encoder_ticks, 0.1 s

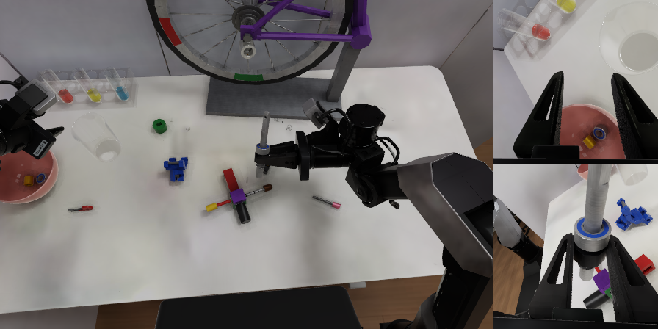R joints 19 116 -49 -57 66 21, 345 -53 170, 6 100 -7, 82 -9 -56, 26. L joints 10 106 -81 20 -12 53, 452 373 169, 69 -10 -72, -57 -69 -45, 43. Camera 87 -3 696, 42 -3 -91, -7 -100 0
2265,3373,1492,1400,2804,2290,26,2158,3249,1123,2270,1912,2651,43

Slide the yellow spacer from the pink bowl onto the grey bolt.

2265,3373,1492,1400,2804,2290,0,2210,3308,1034,2405,1949,2512,45
